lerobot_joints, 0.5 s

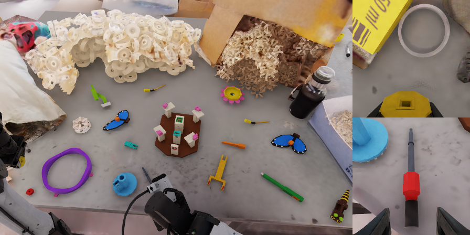R joints 65 55 19 -14 19 20, 155 -25 67, 55 42 -72, 61 -79 1, 44. L joints 46 105 71 -51 -7 -51, 228 494 55, -2 16 -99, 99 12 0, 37. Camera -48 -95 761, 60 7 -80, 12 -99 0
{"right_j1.pos": 65.3, "right_j2.pos": 54.8, "right_j3.pos": 18.8, "right_j4.pos": -13.9, "right_j5.pos": 19.0, "right_j6.pos": 20.5, "right_grip.pos": 45, "left_j1.pos": 45.7, "left_j2.pos": 104.5, "left_j3.pos": 71.1, "left_j4.pos": -50.9, "left_j5.pos": -6.9, "left_j6.pos": -50.7, "left_grip.pos": 38}

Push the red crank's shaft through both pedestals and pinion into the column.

{"right_j1.pos": 65.2, "right_j2.pos": 54.6, "right_j3.pos": 18.8, "right_j4.pos": -12.7, "right_j5.pos": 19.7, "right_j6.pos": 20.5, "right_grip.pos": 45, "left_j1.pos": 45.7, "left_j2.pos": 104.6, "left_j3.pos": 70.8, "left_j4.pos": -50.7, "left_j5.pos": -6.8, "left_j6.pos": -50.7, "left_grip.pos": 27}
